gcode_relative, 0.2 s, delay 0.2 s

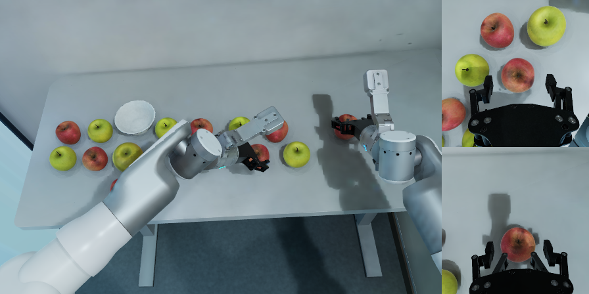R 694 -257 90, 77 3 -64, 4 -100 0, 70. L 617 -17 100, 48 -43 -76, -82 -52 -22, 71. Camera 163 -6 874, 51 8 -85, 1 -100 -8

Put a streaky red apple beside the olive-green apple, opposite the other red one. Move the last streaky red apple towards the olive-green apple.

T1 G91 G1 X7.1 Y0.5 Z-20.1 A0.0 B0.0 C0.0 S71.2
T2 G91 G1 X7.6 Y-0.7 Z-22.8 A0.0 B0.0 C0.0 S70.9
